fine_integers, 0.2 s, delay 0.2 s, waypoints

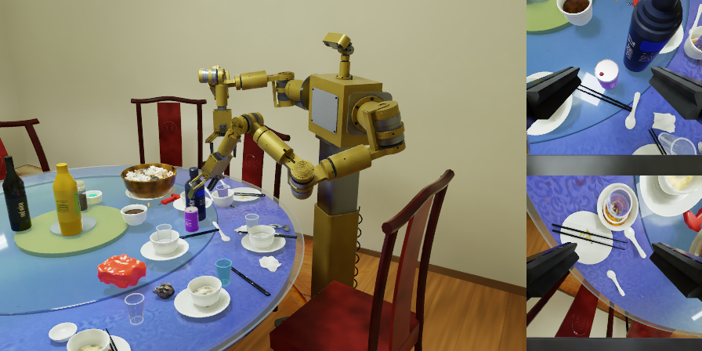R 407 -256 211, 0 0 -100, 97 -25 0, 89. L 596 84 190, 29 -50 -82, -86 -50 1, 87. Camera 931 1744 877, -32 -88 -34, -94 34 0
40719,-25594,21062,-24775,-19284,-51,8947,59616,8437,19015,23694,-13573,7513,8709

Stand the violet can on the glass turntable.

40760,-25531,20976,-24825,-19298,-6,9087,57919,9743,22097,23634,-13643,7678,9100
